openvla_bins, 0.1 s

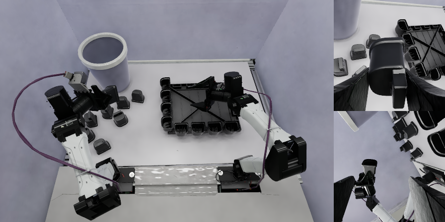R 118 -72 842, -78 -16 61, 17 88 45, 85. L -258 -63 758, 35 -61 71, 91 6 -41, 49. Camera 960, -1 -49 -87

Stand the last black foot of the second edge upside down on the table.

141 135 130 120 142 131 255 118 135 144 105 117 122 15
